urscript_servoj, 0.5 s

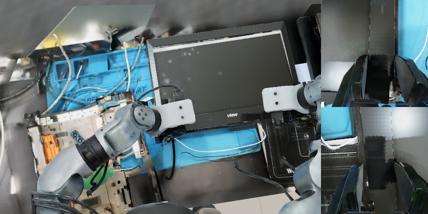R joints -67 -57 48 69 11 -30 87, 301 -279 31, 2 38 -93, 100 -4 0, 34. L joints -76 29 -60 9 -35 49 -39, 292 -60 30, 3 -62 -79, -100 -5 0, 33. Camera 110 5 928, 24 -3 -97, -10 -99 0
servoj([-1.1755, -0.9951, 0.8329, 1.1957, 0.1896, -0.5312, 1.5116]) # right
rq_move(150) # right
servoj([-1.3316, 0.5091, -1.0552, 0.1530, -0.6134, 0.8622, -0.6813]) # left
rq_move(152) # left

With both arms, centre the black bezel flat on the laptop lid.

servoj([-1.0926, -1.1558, 0.8170, 0.8815, 0.2653, -0.3513, 1.5209]) # right
rq_move(178) # right
servoj([-1.3563, 0.5284, -1.0095, 0.0173, -0.6699, 1.0014, -0.6416]) # left
rq_move(179) # left
